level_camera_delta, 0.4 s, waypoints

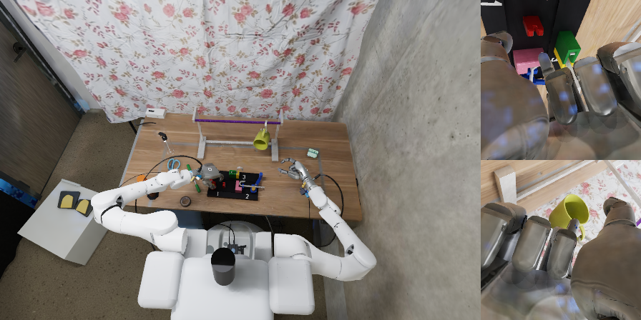R 226 1218 679, -84 47 28, -38 -15 -91, 39, tips -65 -136 237, -60 -185 238, -29 -143 139, -8 -144 135, 11 -149 126. L -131 1310 623, 6 99 9, 65 -11 75, 36, tips -67 144 221, -65 191 223, -33 154 124, -12 156 120, 8 162 113. Camera 1420, 0 86 51, 100 0 0

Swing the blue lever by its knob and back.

R427609515509462463503t500499500i500500500r500500500 L374556517508545521506t500499500i500501500
